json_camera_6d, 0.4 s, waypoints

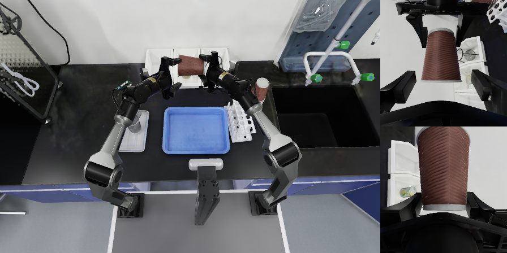R 49 -245 883, -56 -53 64, 4 -79 -61, 66. L -48 -206 836, 58 -48 65, -3 79 61, 86. Camera 1047, 0 -46 -89
{"right": {"position": [0.049, -0.245, 0.883], "rotation": [-0.830, 0.313, -0.461, 0.044, -0.788, -0.615], "gripper": 0.066}, "left": {"position": [-0.048, -0.206, 0.836], "rotation": [0.812, 0.379, -0.444, -0.032, 0.788, 0.615], "gripper": 0.086}}

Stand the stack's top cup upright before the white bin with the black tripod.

{"right": {"position": [0.051, -0.246, 0.881], "rotation": [-0.832, 0.310, -0.459, 0.051, -0.783, -0.620], "gripper": 0.064}, "left": {"position": [-0.046, -0.206, 0.828], "rotation": [0.806, 0.384, -0.450, -0.028, 0.784, 0.620], "gripper": 0.086}}
